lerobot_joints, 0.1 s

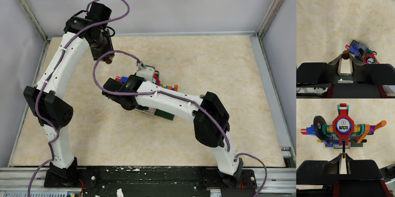R joints 63 117 105 -71 44 78, 276 16 143, 63 -24 -74, -33 -94 3, 12. L joints -21 114 125 -74 -11 -31, 419 158 239, 49 1 -87, 19 -98 9, 26. Camera -167 -35 953, 49 4 -87, 1 -100 -4
{"right_j1.pos": 62.7, "right_j2.pos": 117.0, "right_j3.pos": 105.2, "right_j4.pos": -71.0, "right_j5.pos": 44.0, "right_j6.pos": 77.6, "right_grip.pos": 14, "left_j1.pos": -21.2, "left_j2.pos": 113.8, "left_j3.pos": 125.4, "left_j4.pos": -74.4, "left_j5.pos": -10.8, "left_j6.pos": -31.3, "left_grip.pos": 30}

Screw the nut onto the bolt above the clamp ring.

{"right_j1.pos": 62.6, "right_j2.pos": 116.5, "right_j3.pos": 105.8, "right_j4.pos": -70.5, "right_j5.pos": 47.1, "right_j6.pos": 77.5, "right_grip.pos": 8, "left_j1.pos": -21.2, "left_j2.pos": 113.8, "left_j3.pos": 125.4, "left_j4.pos": -74.4, "left_j5.pos": -10.8, "left_j6.pos": -31.3, "left_grip.pos": 0}
